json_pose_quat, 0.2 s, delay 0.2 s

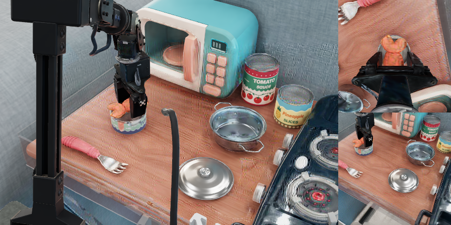R 322 160 44, -1 0 -100, 39 92 0, 48. Camera -168 -289 552, 63 46 -63, 59 -80 0
{"arm": {"position": [0.322, 0.160, 0.044], "rotation": [0.006, -0.200, -0.980, 0.001], "gripper": 0.048}}

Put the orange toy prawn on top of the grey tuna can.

{"arm": {"position": [0.308, 0.153, 0.104], "rotation": [0.007, -0.200, -0.980, 0.004], "gripper": 0.049}}
